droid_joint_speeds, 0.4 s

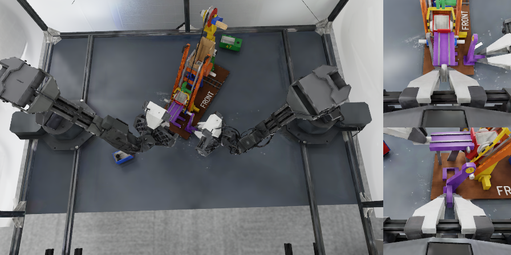R joints 22 26 36 74 -50 -30, -36 -22 36, 45 74 -50, 85 -53 -2, 10. L joints -25 10 30 57 59 -119, -27 89 94, 59 -36 -72, -52 -85 0, 11. Camera -319 -13 968, 30 1 -95, -2 -100 -1

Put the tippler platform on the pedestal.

[0.00, 0.00, 0.00, 0.00, 0.00, 0.00, 1.00, 0.00, 0.00, 0.01, 0.01, -0.01, -0.01, 1.00]
